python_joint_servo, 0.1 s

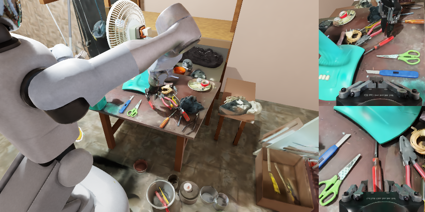R joints 49 62 -114 89 106 -24 -5, 551 -102 55, 23 29 -93, 77 -63 -1, 36. L joints 43 -35 -3 -115 -14 36 39, 481 119 132, 47 -56 -68, -88 -38 -29, 0. Camera -199 -592 766, 66 38 -65, 50 -86 0
right.servo_j([0.849, 1.088, -1.986, 1.545, 1.853, -0.426, -0.079])
right.gripper.move(0.036)
left.servo_j([0.748, -0.619, -0.052, -2.004, -0.248, 0.634, 0.686])
left.gripper.move(0.000)

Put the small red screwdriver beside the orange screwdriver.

right.servo_j([0.855, 1.113, -2.006, 1.525, 1.855, -0.412, -0.109])
left.servo_j([0.699, -0.613, -0.001, -1.989, -0.262, 0.622, 0.673])
